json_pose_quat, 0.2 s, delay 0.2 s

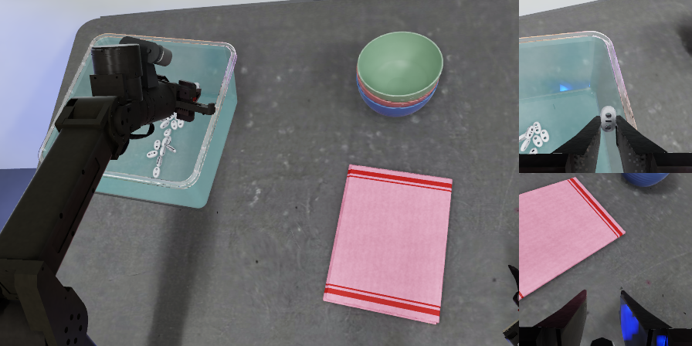R 231 -240 149, 70 31 -65, 59 -76 26, 25. L 505 241 190, 68 -30 -67, -35 -93 7, 11. Camera 2 -7 844, 47 17 -87, 7 -99 -15
{"right": {"position": [0.231, -0.240, 0.149], "rotation": [0.015, -0.840, -0.344, -0.420], "gripper": 0.025}, "left": {"position": [0.505, 0.241, 0.190], "rotation": [0.102, 0.902, -0.149, 0.393], "gripper": 0.011}}

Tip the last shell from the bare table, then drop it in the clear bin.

{"right": {"gripper": 0.026}, "left": {"position": [0.553, 0.325, 0.108], "rotation": [0.039, 0.958, -0.096, 0.266], "gripper": 0.000}}
